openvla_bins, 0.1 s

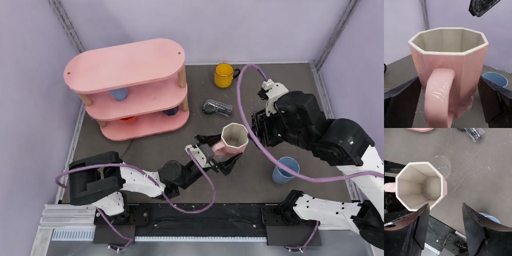R 187 8 699, -40 -23 89, 88 -38 30, 46. L 121 54 778, 77 -63 -3, 56 71 -42, 78. Camera 960, -4 -49 -87

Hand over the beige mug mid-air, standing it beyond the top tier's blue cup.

128 128 128 128 128 128 135 128 128 128 128 128 128 107
